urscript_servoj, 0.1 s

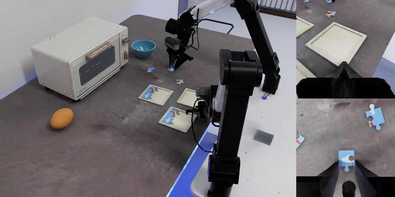R joints 2 119 85 -45 -19 -64, 424 -240 13, 14 32 -94, 92 -40 0, 28. L joints -65 98 24 40 -10 -8, 185 -23 15, 50 -66 -56, -79 -61 1, 0. Camera -95 876 758, 40 -69 -61, -86 -51 0
servoj([0.0312, 2.0725, 1.4805, -0.7842, -0.3280, -1.1102]) # right
rq_move(173) # right
servoj([-1.1373, 1.7169, 0.4127, 0.6996, -0.1801, -0.1395]) # left
rq_move(255) # left

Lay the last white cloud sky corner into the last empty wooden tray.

servoj([0.0321, 2.0630, 1.4945, -0.8228, -0.3196, -1.1101]) # right
rq_move(195) # right
servoj([-1.1369, 1.7122, 0.4159, 0.6757, -0.1838, -0.1427]) # left
rq_move(254) # left
